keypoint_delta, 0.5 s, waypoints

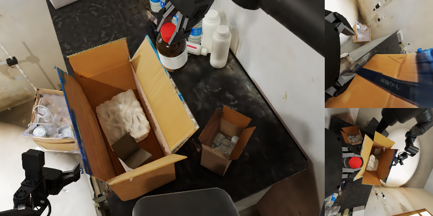R -19 494 473, -44 89 -11, -59 -20 78, 35. L -365 869 323, 13 58 80, 98 2 -18, 107. Camera 997, -6 87 50, 100 7 0

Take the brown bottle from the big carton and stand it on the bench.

R533600572493493501522509483
